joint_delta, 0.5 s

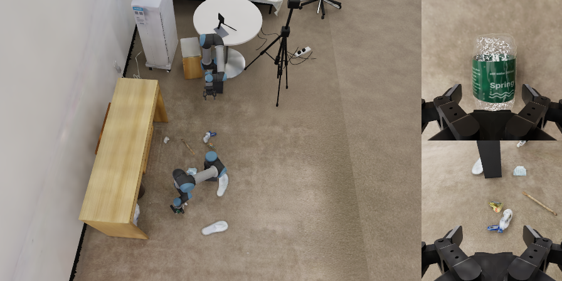R joints -262 -96 -115 -193 -91 -171, 63 -102 458, -11 71 -70, 99 3 -12, 85. L joints 219 -28 115 -177 -90 -2, 301 1012 39, -1 0 -100, 65 -76 0, 85. Camera -81 1750 3136, 3 -45 -89, -100 -7 0

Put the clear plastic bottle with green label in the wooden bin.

R500500500500500500501 L500514492492500500501
